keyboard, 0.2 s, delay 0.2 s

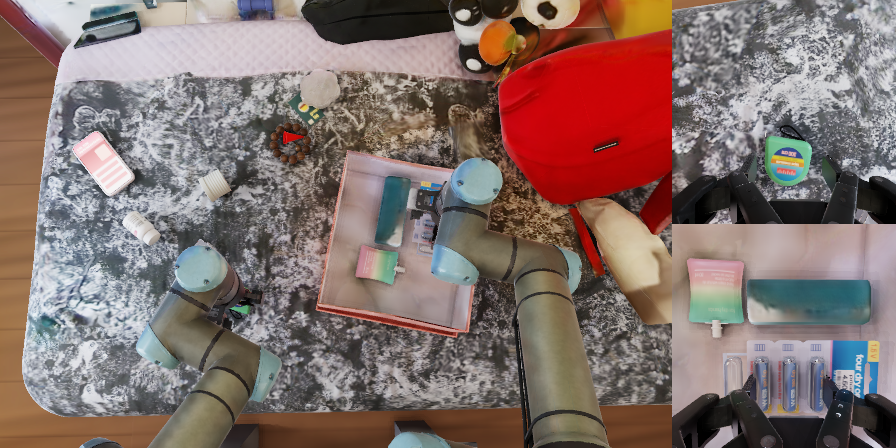R 223 1017 220, 0 100 0, 19 0 98, 69. L -220 1052 58, -2 99 -10, -99 0 16, 72. Camera 1097, 0 98 21, 100 0 0

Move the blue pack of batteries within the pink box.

R> a78 f13 w15 x41 L> x1
